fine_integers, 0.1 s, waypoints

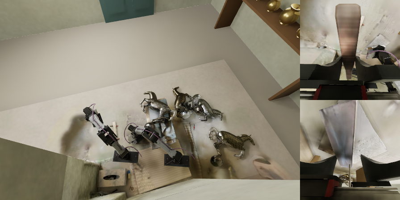R 251 130 53, -2 -1 -100, 74 68 -2, 84. L 243 504 352, 17 9 -98, 51 -86 0, 42. Camera -163 3 1672, 47 3 -88, 7 -100 0
25107,13046,5250,-12572,-28611,223,8350,24326,50367,35244,-29747,-8079,-2892,4208

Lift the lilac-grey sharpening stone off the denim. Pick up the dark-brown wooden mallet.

24373,13259,10086,-14811,-27604,125,8494,24281,50373,35163,-29709,-7991,-2918,0
